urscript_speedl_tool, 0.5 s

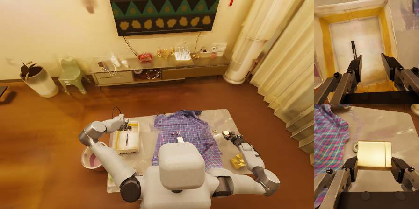R 651 1316 657, -8 64 76, 98 -8 17, 52. L -312 1232 662, 8 97 24, 100 -7 -4, 36. Camera 1427, -2 78 62, 100 3 0

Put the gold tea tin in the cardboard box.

speedl(in_tool([0.002, -0.009, -0.003, 0.01, 0.01, -0.01]), a=5) # right
rq_move(228) # right
speedl(in_tool([0.001, 0.005, -0.003, -0.01, 0.00, 0.02]), a=5) # left
rq_move(163) # left
